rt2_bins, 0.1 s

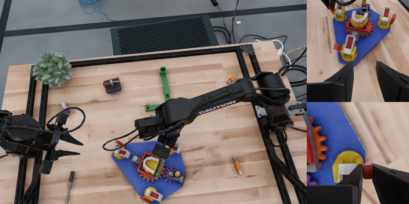R -24 -59 68, 2 2 -100, 87 -50 1, 10. L -56 238 165, -20 -78 -60, -97 25 1, 24. Camera -247 8 884, 41 -3 -91, -10 -99 -2

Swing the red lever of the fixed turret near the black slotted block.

0 128 127 128 127 128 129 255 128 128 128 128 128 128 179
